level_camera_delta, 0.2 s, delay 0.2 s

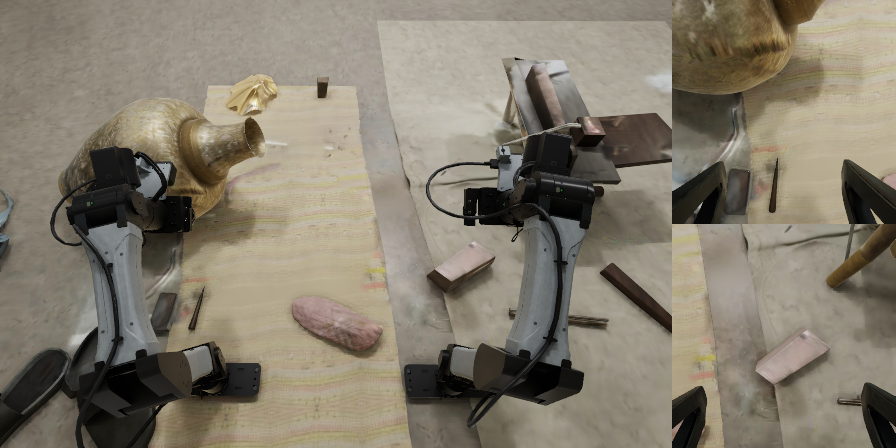R 305 642 408, 1 88 47, 100 0 -3, 98. L -333 669 413, 0 87 50, 100 -1 2, 73. Camera 950, 0 86 51, 100 0 0

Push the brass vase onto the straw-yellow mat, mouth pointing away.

L463533519526496503446
